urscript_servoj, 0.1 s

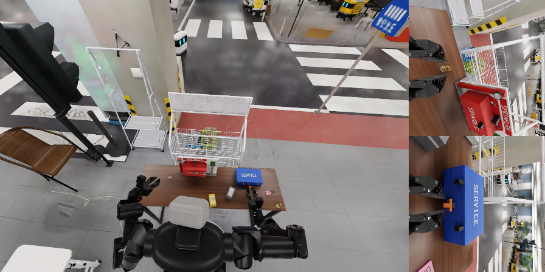R joints -20 -79 91 -100 -69 -46 -27, 413 -424 96, 93 1 -37, 1 -100 0, 25. L joints 19 21 27 -153 3 79 -46, 405 301 246, 76 -31 -57, -37 -93 0, 25. Camera -45 -56 1357, 62 2 -79, 5 -100 1
servoj([-0.3524, -1.3803, 1.5966, -1.7377, -1.2006, -0.8112, -0.4682]) # right
rq_move(191) # right
servoj([0.3280, 0.3745, 0.4632, -2.6714, 0.0511, 1.3808, -0.8069]) # left
rq_move(189) # left

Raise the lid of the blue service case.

servoj([-0.3686, -1.4257, 1.5936, -1.8931, -1.1255, -0.7407, -0.5902]) # right
rq_move(188) # right
rq_move(187) # left
